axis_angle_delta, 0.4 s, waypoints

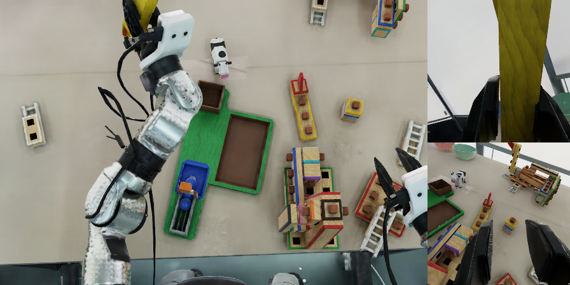R 274 -279 206, 91 30 -29, 36 -91 19, 33. L 503 113 325, 89 37 26, 45 -79 -41, 21. Camera 78 5 928, 31 -1 -95, -2 -100 0

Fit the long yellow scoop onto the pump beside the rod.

right position: 1.9 0.5 2.0; rotation: -0.82 -0.02 0.57 5.5; gripper: 3.3
left position: -1.9 -5.5 6.7; rotation: 0.82 -0.51 -0.26 27.9; gripper: 0.0
